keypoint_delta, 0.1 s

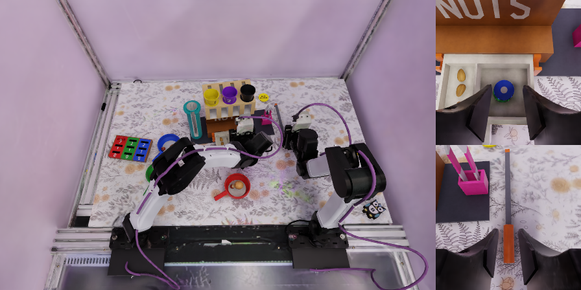R 268 904 579, -10 35 93, 100 3 9, 29. L 69 913 560, -14 45 88, 99 1 15, 42. Camera 967, -2 86 50, 100 2 0

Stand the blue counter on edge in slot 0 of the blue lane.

R500500500495500499504500500 L498508502501503499492500497
